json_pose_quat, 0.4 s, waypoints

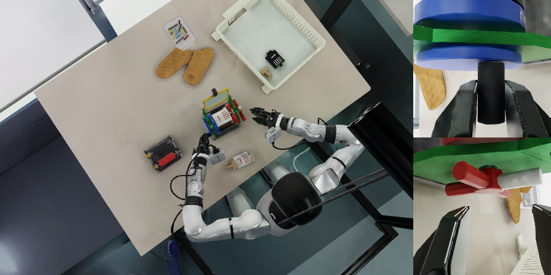R 309 -97 118, 75 57 -35, 46 -6 89, 37. L 347 98 87, 64 -63 -44, -53 6 -85, 16. Camera 188 191 1474, 11 -7 -99, -55 -84 0
{"right": {"position": [0.309, -0.097, 0.118], "rotation": [0.166, 0.480, 0.667, 0.545], "gripper": 0.037}, "left": {"position": [0.347, 0.098, 0.087], "rotation": [0.120, -0.454, 0.718, -0.514], "gripper": 0.016}}

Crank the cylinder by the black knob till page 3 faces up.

{"right": {"position": [0.301, -0.092, 0.104], "rotation": [0.238, 0.419, 0.657, 0.580], "gripper": 0.038}, "left": {"position": [0.349, 0.101, 0.089], "rotation": [0.125, -0.457, 0.716, -0.513], "gripper": 0.031}}
